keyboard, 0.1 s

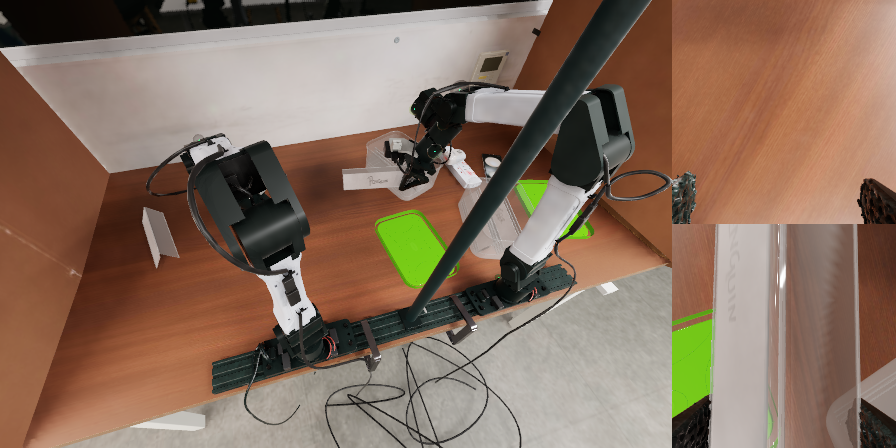R 183 526 570, -43 90 -1, 0 1 100, 61. L -171 538 462, 34 89 32, 70 -1 -71, 75. Camera 667, 0 79 61, 100 0 0

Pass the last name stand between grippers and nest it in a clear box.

R> d2 f1 w5 e2 x4 L> a13 f3 s3 q4
